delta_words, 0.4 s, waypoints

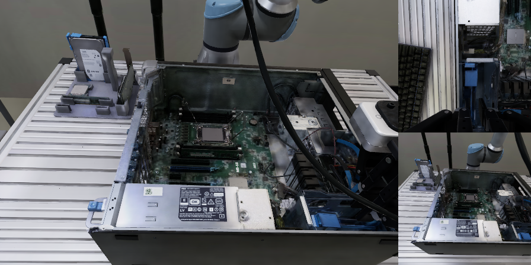R 237 293 152, 0 100 0, 1 0 100, 16. Camera 482, 4 72 69, 100 -5 0

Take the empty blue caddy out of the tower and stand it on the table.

R down 40 away 1 tipaway 0 close 1
